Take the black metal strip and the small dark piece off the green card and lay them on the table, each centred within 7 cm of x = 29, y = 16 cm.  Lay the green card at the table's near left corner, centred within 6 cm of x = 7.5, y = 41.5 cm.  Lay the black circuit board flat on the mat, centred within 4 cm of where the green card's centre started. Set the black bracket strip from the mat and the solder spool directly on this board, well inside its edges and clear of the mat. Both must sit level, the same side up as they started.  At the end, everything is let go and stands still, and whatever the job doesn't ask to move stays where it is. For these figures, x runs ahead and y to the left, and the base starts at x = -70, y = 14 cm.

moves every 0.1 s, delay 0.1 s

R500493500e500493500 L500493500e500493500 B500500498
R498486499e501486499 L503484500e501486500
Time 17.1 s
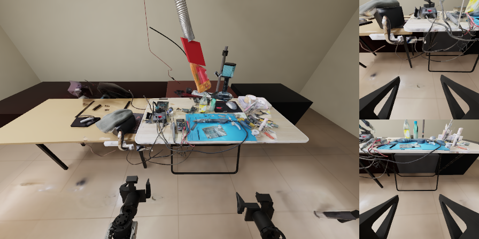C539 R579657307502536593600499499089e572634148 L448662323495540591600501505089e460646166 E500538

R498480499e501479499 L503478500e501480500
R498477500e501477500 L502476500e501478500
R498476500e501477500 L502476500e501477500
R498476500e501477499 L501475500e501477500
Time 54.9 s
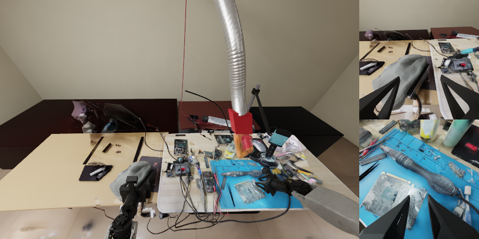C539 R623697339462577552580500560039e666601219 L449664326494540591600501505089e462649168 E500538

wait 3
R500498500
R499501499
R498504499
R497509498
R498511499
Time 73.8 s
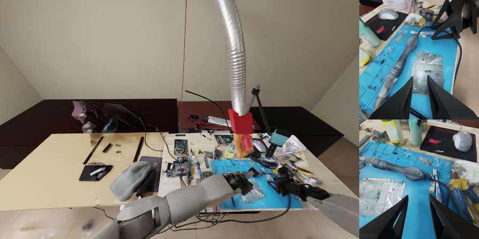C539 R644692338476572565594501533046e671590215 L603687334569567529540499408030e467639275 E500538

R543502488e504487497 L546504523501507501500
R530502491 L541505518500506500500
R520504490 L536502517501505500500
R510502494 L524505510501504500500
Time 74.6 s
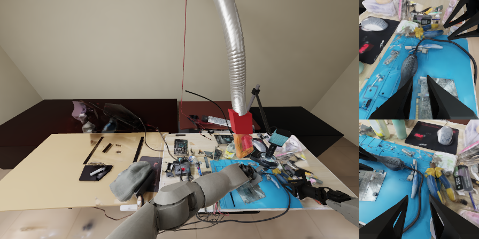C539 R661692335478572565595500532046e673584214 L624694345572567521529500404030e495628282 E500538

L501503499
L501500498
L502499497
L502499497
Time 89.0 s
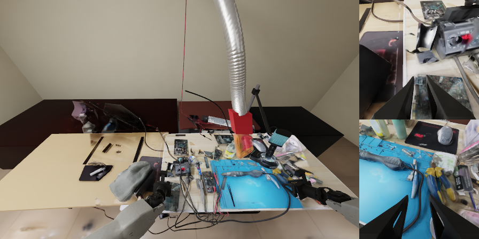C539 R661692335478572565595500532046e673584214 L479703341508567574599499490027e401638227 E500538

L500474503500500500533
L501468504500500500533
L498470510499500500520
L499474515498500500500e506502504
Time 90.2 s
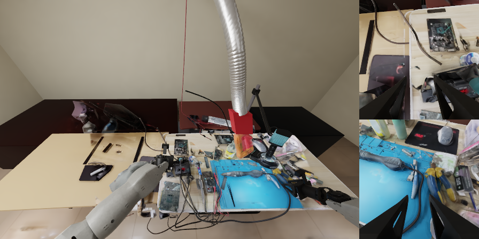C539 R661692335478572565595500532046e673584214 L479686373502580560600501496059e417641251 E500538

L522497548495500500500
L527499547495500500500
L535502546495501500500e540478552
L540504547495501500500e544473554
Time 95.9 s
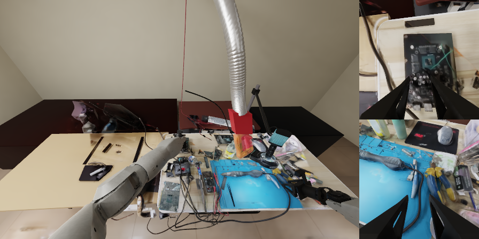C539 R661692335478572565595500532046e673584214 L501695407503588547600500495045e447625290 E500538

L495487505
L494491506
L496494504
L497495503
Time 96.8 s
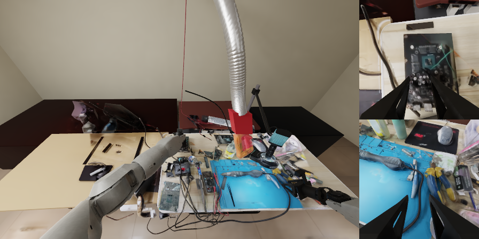C539 R661692335478572565595500532046e673584214 L501692408503588547600500494045e444623291 E500538

L500498500
L500498500
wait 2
L500491500
L500482500
L496476498500502499490
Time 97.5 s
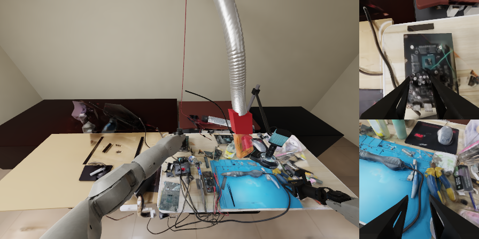C539 R661692335478572565595500532046e673584214 L501690408502588547600501495045e443622291 E500538

L492475496501504499490
L476474489502509500490e451484497
L463474482503513500490e433477492
L444469474505519500490e410467484
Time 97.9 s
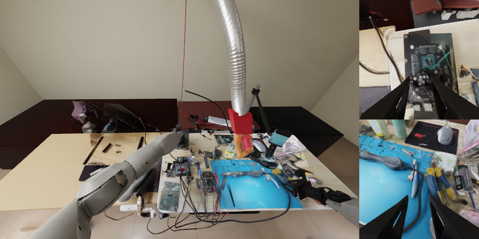C539 R661692335478572565595500532046e673584214 L498681405507587549599499487045e434620290 E500538

L430465466506524500490e397458474
L424463454506527500490e389450464
L420462441506529499490e385442454
L421462421504527499490e383439441
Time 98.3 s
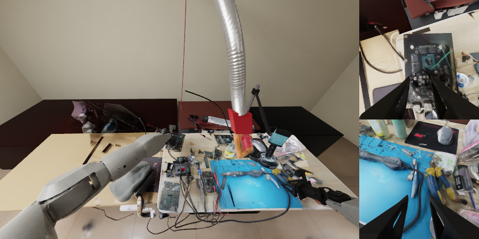C539 R661692335478572565595500532046e673584214 L486674399517585551595499470045e413612285 E500538

L421463403503527499490e382436428
L426464384502523500490e385437417
L431466367501520500490e389436406
L439469352499516500490e396437399
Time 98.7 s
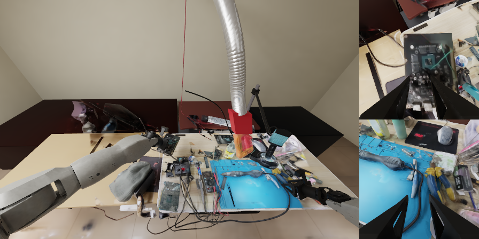C539 R661692335478572565595500532046e672584214 L474668387524583551590500457045e394603276 E500538

L447471339498513501490e402437393
L457475328496510501490e411439390
R500496502e501497501 L466479319495507501490e420442389
R497498500e504494502 L482491315495507502490e431452396
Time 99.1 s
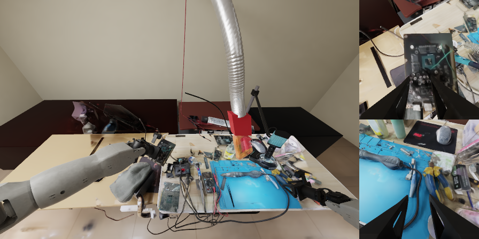C539 R662693332478572565595500532046e672585212 L467661365528582550587501450045e379594260 E500538

R501497502e505497502 L496501313494507502490e443462405
R503495506e504501500 L518507321494510502490e457475423
Re504502499 L535511334495512501490e471488443
R500505496e504501499 L553517360496515500490e489509470
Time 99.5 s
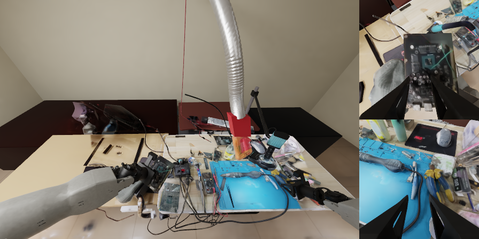C539 R663694329478572566595500531046e672587208 L468664325528583548583503445045e369591239 E500538

R499510493 L565522396497517498490e505531494
R499504499 L569524441499517497490
R500498503 L567527467501516498490
R500498502 L568527476502516498490
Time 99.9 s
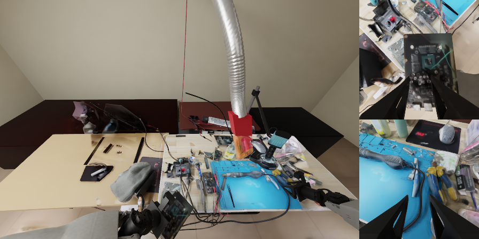C539 R662693332477573565594500533046e672584212 L490670291538585537570500428045e370596237 E500538

R500500501 L574532472500518497490e542556532
L579533474500520497490e550557535
L585535475500521497490e558557538
R499505496 L591534482500522498490e568555542
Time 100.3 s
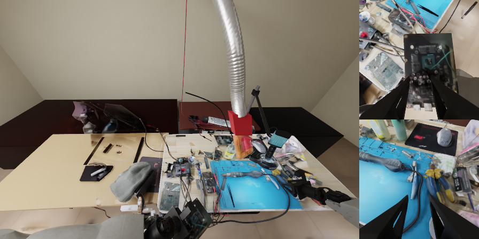C539 R662691333478572566595500532046e672584212 L511679285546583531555501417045e383611247 E500538

R500504497 L598532486500522498490e577551545
L605529496501522499490e588546550
R500498502 L613527504501523499490e599540555
L620525513501523500490e609533560
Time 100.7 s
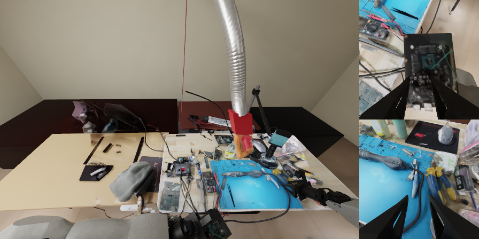C539 R661693334477572565595500533046e672585214 L532688284551583522540499408045e398624259 E500538

L626522523500523501490e619525565
L628515540500521502490e626514568
L631509553500519503490e632503570
L631500569501516504490e637491572
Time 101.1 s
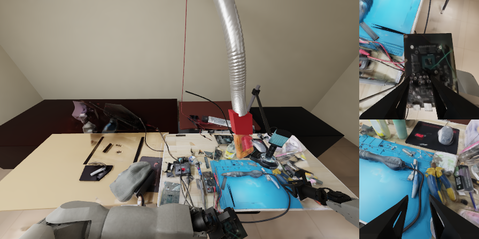C539 R661693334477572565595500533046e673584214 L552694289554583514527498404045e417629271 E500538

L630494582501514506490e641479571
L629490590500512506490e645469568
L629487597500511507490e649460563
L621487597500510507490e645457554
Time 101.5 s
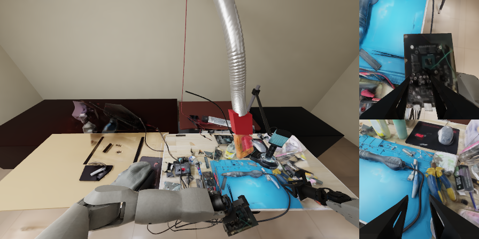C539 R661693334477572565595500533046e673584214 L569695300553584509520498402045e435629282 E500538

L614487594501508507490e641456544
L600492583501507506490e627462532
L587496572501506505490e613468521
L570504558501504504490e595477510
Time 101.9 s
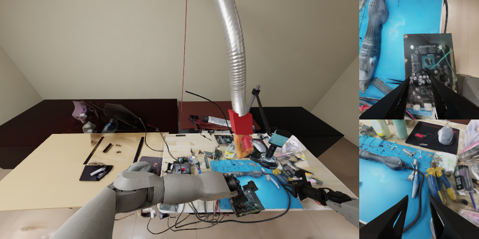C539 R661693334477572565595500533046e673584214 L589696320550587506514499401045e459623293 E500538

L554511545500503503490e576487501
L537509529e554492497
L522506513e532497496
L510502502
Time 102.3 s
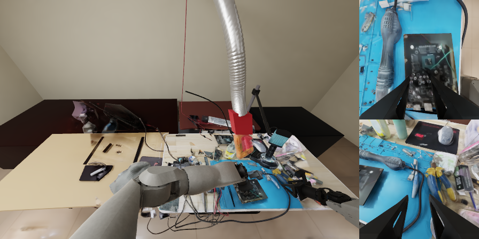C539 R661693334477572565595500533046e673584214 L603698334547588505512500401045e479619295 E500538

L505500495
L501503498
L501503498
L500503498
L500503498
L500503498
L500502499
L500502499
L500502500
L500502500
L500502500
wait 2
L501503497501501500490
L501505494501502499490
L501507494
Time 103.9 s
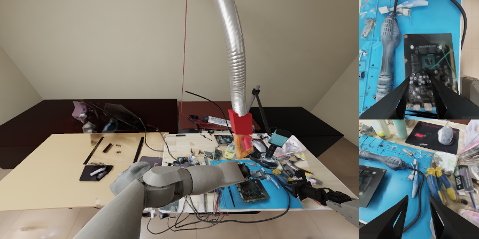C539 R661693334477572565595500533046e673584214 L605698333548588505510500401045e482619294 E500538

L502509495502501500490
L502511497e503513489
L501514497e504515487
L500516496
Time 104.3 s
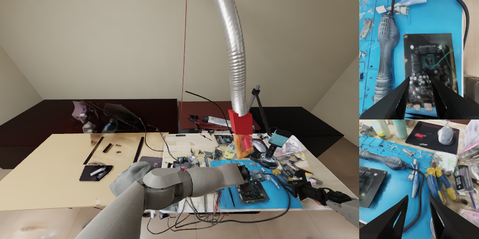C539 R661693334477572565595500533046e673584214 L605700333548588507509503400045e482620293 E500538

L501513496
L503507498500501499520
L503503499500501500520
L501502500500501500518
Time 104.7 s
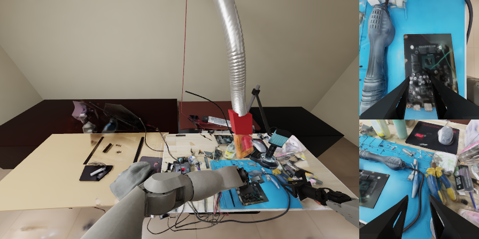C539 R661693334477572565595500533046e673584214 L605704332548587505509501400046e483623290 E500538

Le501505496
L500502500e501506496
L500502501
L499504498
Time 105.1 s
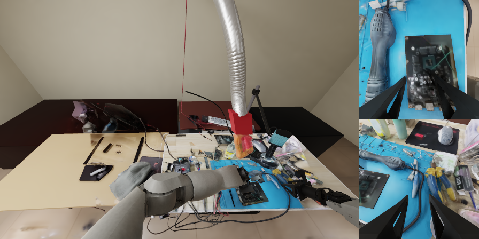C539 R661693334477572565595500533046e673584214 L606703332549587505508501400063e483623290 E500538

L500503499
L499503500
L500501500
hold
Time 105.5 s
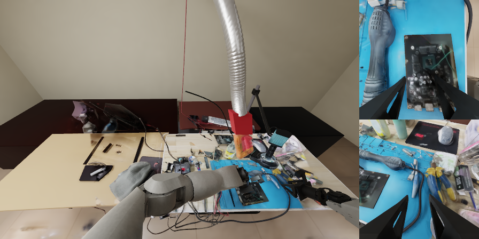C539 R661693334477572565595500533046e673584214 L605704332549587505508501400063e483624290 E500538

hold
L500502500
L500495502
L500489503
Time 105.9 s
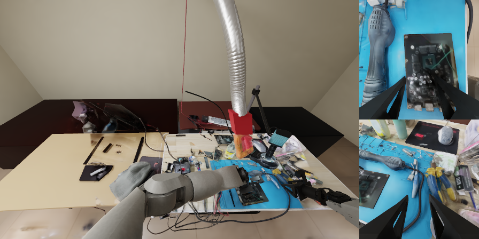C539 R661693334477572565595500533046e673584214 L605704332548588505508501400063e483624290 E500538

L499483504
L499480503
R494502502499502500500 L490483502501498498500
R488503504499503500500 L483486498501497497500
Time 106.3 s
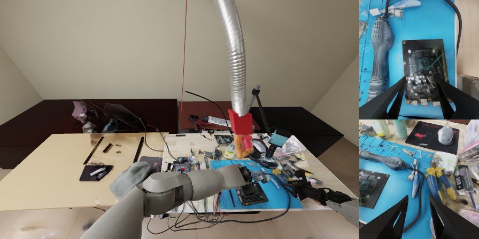C539 R661693334478573565595500532046e672585214 L607698330549587504507501400063e480623291 E500538

R475505507498504500495 L471491487500497496500
R466507509498506500495 L463494479499497495500
R451508513497508501493 L454497471499496494500
R444510513496509501493 L448500467499495493500
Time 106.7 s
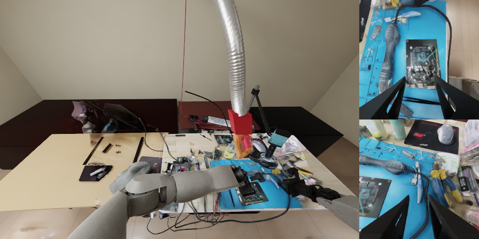C539 R653693337486575564597498524041e671590214 L598690326555583509512503401063e465627289 E500538

R438509515497510502495 L446500464499495492500
R436508517497511502500 L444498462500494491500e427514472
R439506515497511502500 L441497463500494492500e425508471
R441504513498510502500 L437496463500494492500e424504468
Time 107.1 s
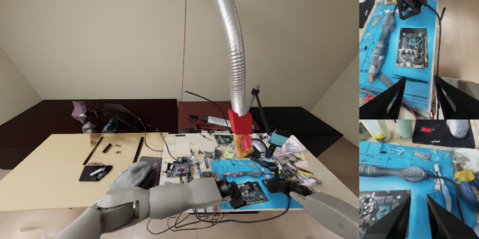C539 R633697341497579561600498509035e663606214 L581689314562578513518502402063e443633280 E500538

R443501509499511502500 L435495465500494493500e425500466
R462501505500507502500e474536499 L453499474499496495500e447498476
R462501504499507503500e471535498 L452499475500496496500e448495475
R474503501499506502500 L470500486500498498500
